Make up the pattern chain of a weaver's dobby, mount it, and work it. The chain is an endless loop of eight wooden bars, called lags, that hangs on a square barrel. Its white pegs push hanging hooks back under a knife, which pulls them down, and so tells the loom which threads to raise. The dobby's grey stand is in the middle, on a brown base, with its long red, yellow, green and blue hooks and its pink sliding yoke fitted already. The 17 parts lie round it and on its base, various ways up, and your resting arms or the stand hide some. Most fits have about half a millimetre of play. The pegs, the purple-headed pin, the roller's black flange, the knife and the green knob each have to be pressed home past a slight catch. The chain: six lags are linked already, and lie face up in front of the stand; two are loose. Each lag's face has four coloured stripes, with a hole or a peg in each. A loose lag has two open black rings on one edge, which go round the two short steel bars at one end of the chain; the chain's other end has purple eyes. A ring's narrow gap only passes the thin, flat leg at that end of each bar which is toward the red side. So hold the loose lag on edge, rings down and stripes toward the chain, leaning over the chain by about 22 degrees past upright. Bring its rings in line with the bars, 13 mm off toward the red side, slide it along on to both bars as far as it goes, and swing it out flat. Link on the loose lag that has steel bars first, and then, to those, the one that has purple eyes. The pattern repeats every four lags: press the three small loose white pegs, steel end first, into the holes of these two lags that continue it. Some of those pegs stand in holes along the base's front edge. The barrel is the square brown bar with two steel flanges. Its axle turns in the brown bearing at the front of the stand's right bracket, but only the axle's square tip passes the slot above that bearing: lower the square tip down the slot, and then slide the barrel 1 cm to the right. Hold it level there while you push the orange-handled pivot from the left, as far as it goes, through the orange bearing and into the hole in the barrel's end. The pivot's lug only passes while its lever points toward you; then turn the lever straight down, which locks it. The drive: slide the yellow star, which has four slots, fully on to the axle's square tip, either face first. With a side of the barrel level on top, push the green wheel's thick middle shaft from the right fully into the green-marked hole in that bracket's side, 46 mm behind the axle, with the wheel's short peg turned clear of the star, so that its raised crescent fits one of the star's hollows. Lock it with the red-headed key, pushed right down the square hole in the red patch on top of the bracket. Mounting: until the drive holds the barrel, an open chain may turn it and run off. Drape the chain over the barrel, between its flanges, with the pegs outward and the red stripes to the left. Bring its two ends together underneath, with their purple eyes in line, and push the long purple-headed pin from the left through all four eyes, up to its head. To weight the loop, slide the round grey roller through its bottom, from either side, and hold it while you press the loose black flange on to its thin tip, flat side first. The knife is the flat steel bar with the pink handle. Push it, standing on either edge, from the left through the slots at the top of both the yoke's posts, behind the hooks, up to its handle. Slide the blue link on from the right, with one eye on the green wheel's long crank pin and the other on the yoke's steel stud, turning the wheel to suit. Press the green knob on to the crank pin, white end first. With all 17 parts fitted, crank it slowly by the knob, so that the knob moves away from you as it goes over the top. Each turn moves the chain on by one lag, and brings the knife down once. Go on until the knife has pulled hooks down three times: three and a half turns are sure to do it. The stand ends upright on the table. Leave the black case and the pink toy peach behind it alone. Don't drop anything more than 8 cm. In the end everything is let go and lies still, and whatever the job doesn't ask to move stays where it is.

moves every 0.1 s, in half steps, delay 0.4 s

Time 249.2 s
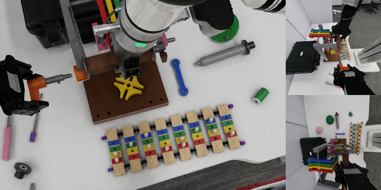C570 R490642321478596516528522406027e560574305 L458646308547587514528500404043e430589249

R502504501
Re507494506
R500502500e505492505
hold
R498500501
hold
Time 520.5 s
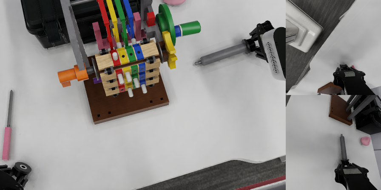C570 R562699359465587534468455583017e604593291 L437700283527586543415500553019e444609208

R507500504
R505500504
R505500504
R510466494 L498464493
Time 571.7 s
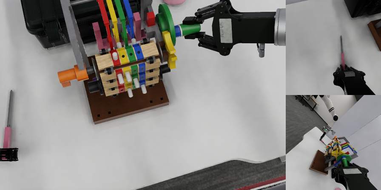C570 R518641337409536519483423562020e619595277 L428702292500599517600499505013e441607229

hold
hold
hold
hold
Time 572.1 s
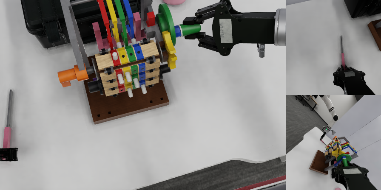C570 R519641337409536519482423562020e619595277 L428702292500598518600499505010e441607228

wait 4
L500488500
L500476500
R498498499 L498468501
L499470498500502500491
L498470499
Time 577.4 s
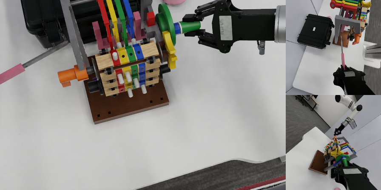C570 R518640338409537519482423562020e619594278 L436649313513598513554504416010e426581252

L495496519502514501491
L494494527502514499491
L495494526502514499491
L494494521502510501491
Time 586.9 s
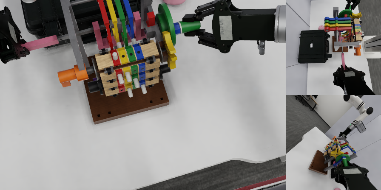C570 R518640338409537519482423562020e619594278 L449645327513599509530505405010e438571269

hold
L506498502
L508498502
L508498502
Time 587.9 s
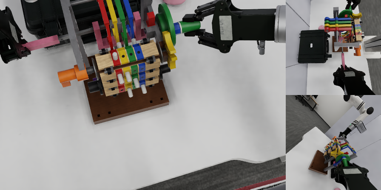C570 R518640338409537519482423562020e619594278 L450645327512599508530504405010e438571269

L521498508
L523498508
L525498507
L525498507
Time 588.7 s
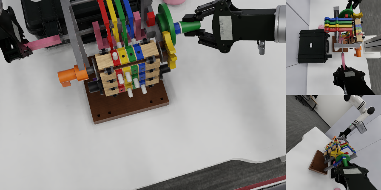C570 R518640338409537519482423562020e619594278 L451645327511599508530504405010e439571269

L528498510
L530498511504502495492
L530498511504502495492
L500500500500500500492
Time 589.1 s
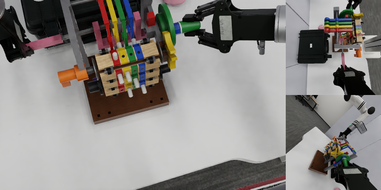C570 R518640338409537519482423562020e619594278 L451645328511599508530504405010e440571270

L500500500
hold
hold
hold
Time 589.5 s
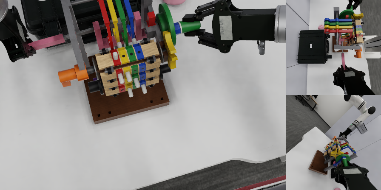C570 R518640338409537519482423562020e619594278 L452645328510599508531504405010e440571270

L503498503498502499492
L501496504498502501492
L501494504497502503492
L501496504495504503491
L499498504
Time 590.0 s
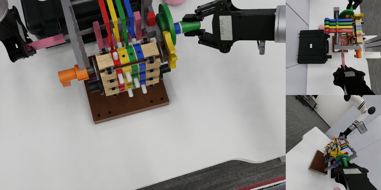C570 R518640338409537519482423562020e619594278 L452645328510599507530504405010e440570270

hold
hold
hold
hold
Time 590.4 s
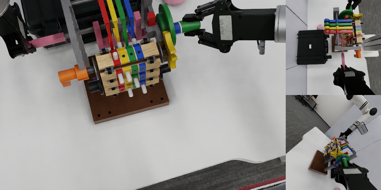C570 R518640338409536519483423562020e619594278 L452645328509599504528502404010e443567273

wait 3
L502500501
L504500501
L506500502
L506500502
L506500500
L504500499
L504500499
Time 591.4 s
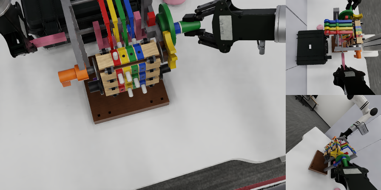C570 R518640338409536519482423562020e619594278 L453645329509599504528501404010e444567273

L504500499
L506500502
L508500502
L506500502
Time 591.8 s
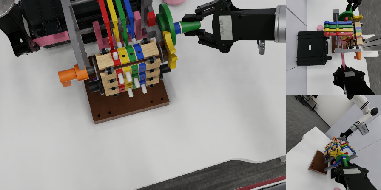C570 R518640338409536519482423562020e619594278 L454645329509599504528502404010e445567274

L504500501
L504500499
L506500500
L506500502
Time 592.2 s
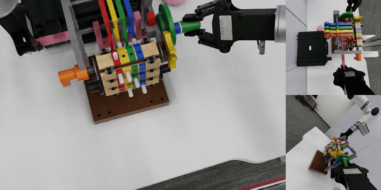C570 R518640338409536519482423562020e619594278 L455644329509599504528502404010e446567274

L506500502
L506500502
L506500502
L506500502
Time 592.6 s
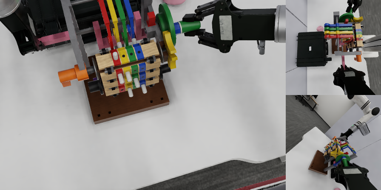C570 R518640338409536519482423562020e619594278 L456644330509599504528502404010e446567274

L506500502
L506500500
L506500500
L506500502
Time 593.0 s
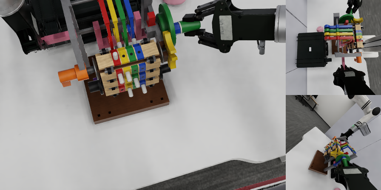C570 R518640338409536519482423562020e619594278 L457644330509599504528502404010e447566275

L504500501
L504500501
L504500501
L506500502
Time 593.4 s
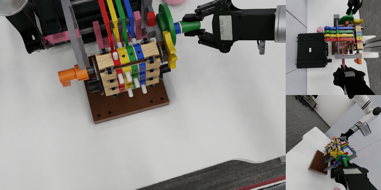C570 R518640338409536519482423562020e619594278 L458644330509599504528502404010e448566275

L508500502
L504500499
L504500499
L504500501
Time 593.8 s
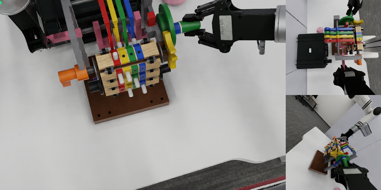C570 R518640338409536519482423562020e619594278 L459644331509599504528502404010e448566275

L504502501
L506502502
L506500502
L506500502
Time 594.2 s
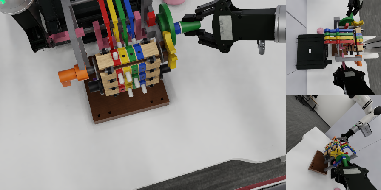C570 R518640338409536519482423562020e619594278 L460644331509599504528502404010e449566275

L504500499
L506500500
L506500500
L504500501
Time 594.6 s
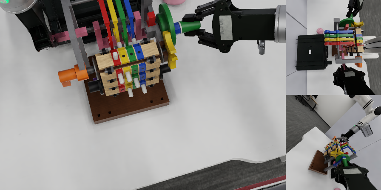C570 R518640338409536519482423562020e619594278 L462645331509599504528502404010e450566276

L504500501
L506500502
L506500502
L506500502
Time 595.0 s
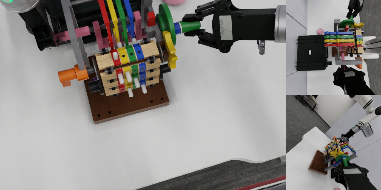C570 R518640338409536519482423562020e619594278 L463644332509599504528502404010e451566276

L504500499
L506500502
L504500501
L504500499
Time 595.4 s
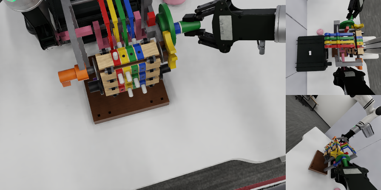C570 R518640338409536519482423562020e619594278 L464644332509599504528502404010e452565277

L506500502501500498491
L508500502
L510500503
L510498503
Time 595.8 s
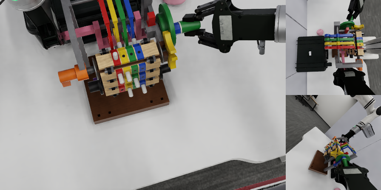C570 R518640338409536519482423562020e619594278 L464644332509600504528502404010e453565277

L510498503
L510498503
L510498503
L510500503
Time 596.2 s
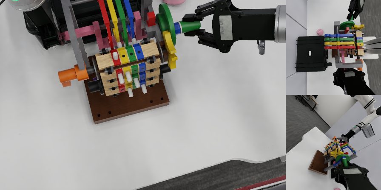C570 R518640338409536519482423562020e619594278 L464645332509600504528501404010e453565277

L510500503
L510498503
L510498503
L510498503
L510498503
L510498503
L510498503
L510498503
L504498501
L501498498
L502498499500500500514
L502498499500500500508
L502498499500500500506
hold
L497502495
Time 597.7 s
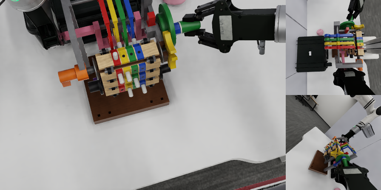C570 R518640338409537519482423562020e619594278 L464645332509599504528502404010e452565277

L497502495
L497502495
L499502496
L489484489
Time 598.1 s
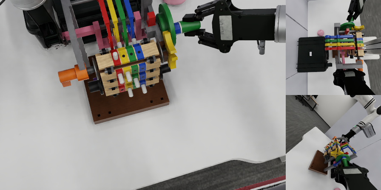C570 R518640338409537519482423562020e619594278 L465644333509599505528502404018e452565276

L480464482499500498500
L473468478
L475482478501498496500
L479492478
L478492481
L482492482499500498500
L483492485
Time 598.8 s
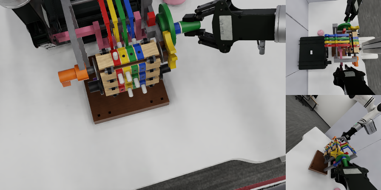C570 R518640338409537519482423562020e619594278 L462639330511599505528502404018e447566275

L485492485
L489494487501500498500
L489496489
L487496488
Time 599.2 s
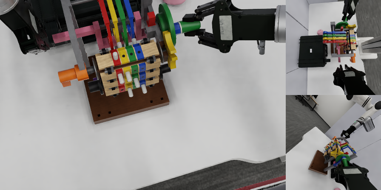C570 R518640338409537519482423562020e619594278 L459637327512599506528502404018e442568272

L489494489
L489496489499500498500
L491496489
L490496491
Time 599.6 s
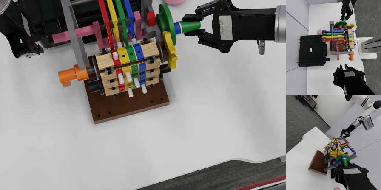C570 R518640338409537519482423562020e619594278 L457636325513599506528502404018e439569270

L492496492
L492498492
L492498492
L492498492
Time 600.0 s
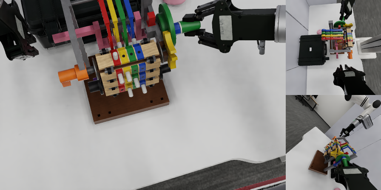C570 R518640338409537519482423562020e619594278 L456635324514599506528502404018e437569269

L492496492501498498500
L492498492
L492498492
L494498492
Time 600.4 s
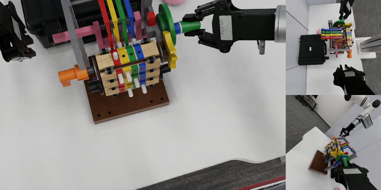C570 R518640338409537519482423562020e619594278 L455635323515599506528502404018e437569269

L492496492
L492498492
L492498492
L493498494
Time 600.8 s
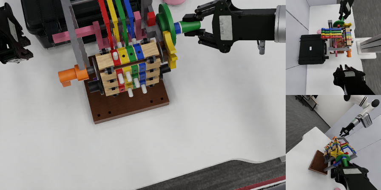C570 R518640338409537519482423562020e619594278 L454635322515599507528502404018e435570268

L495498495
L497500495
L497500495
L497500497
